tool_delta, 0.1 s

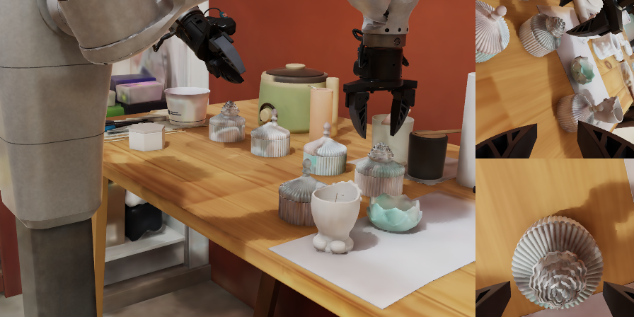R 268 261 1108, 1 100 -1, 93 -1 37, 63. L 5 174 1230, 64 54 -55, 4 -74 -67, 38. Camera 377, 0 27 96, 100 -1 0

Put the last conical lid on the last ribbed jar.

R499502462499500500500 L500500500500500500501
